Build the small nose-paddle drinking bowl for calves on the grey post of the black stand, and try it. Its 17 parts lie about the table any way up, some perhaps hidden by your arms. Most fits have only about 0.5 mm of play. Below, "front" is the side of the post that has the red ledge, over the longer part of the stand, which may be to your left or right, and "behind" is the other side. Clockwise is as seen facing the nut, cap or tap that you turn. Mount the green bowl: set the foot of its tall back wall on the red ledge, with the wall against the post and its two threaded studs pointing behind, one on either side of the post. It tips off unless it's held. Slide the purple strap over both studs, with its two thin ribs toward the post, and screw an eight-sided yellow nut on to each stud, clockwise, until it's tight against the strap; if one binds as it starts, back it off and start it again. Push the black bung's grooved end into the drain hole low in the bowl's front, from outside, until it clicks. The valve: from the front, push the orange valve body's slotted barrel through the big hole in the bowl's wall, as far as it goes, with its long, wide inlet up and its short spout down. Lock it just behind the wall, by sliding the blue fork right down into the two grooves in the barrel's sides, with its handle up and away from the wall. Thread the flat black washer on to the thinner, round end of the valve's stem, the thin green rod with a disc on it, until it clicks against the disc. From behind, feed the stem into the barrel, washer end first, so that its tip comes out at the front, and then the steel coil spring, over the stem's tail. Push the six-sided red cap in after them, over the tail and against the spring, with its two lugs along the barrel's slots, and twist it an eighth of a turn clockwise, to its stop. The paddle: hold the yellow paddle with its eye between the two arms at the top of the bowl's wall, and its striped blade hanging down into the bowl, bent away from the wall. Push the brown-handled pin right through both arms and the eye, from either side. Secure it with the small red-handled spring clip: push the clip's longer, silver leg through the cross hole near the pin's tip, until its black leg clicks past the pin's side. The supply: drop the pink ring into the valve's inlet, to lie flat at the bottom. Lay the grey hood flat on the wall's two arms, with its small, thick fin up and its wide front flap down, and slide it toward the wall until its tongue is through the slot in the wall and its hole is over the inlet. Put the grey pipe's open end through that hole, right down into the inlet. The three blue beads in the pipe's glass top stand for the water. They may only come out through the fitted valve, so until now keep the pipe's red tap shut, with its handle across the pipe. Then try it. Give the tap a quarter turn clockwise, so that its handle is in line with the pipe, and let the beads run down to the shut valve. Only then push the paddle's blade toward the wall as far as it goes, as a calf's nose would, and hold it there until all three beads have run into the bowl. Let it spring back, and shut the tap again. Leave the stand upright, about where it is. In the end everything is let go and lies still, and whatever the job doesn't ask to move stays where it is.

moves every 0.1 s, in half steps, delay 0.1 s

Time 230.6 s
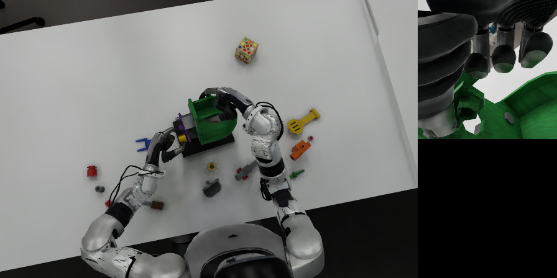C576 R504662313418553477527500404049e550675268 L487684300591521535471473592021e444663233

L500500500545500518490
L500500500545500518490
L500500502545500518490
L500500502545500518490
L500500502543500518490
